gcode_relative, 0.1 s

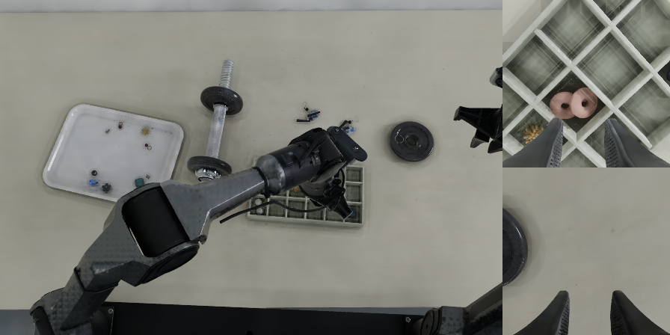R 347 -423 106, 3 -1 -100, -33 -94 0, 26. L 263 -109 56, 8 -12 -99, -77 -64 2, 26. Camera 0 2 855, 36 2 -93, 3 -100 -1

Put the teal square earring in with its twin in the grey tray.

T1 G91 G1 X0.0 Y0.0 Z0.0 A0.0 B0.0 C0.0 S25.2
T2 G91 G1 X0.6 Y16.1 Z16.3 A0.1 B-0.7 C-1.7 S25.2
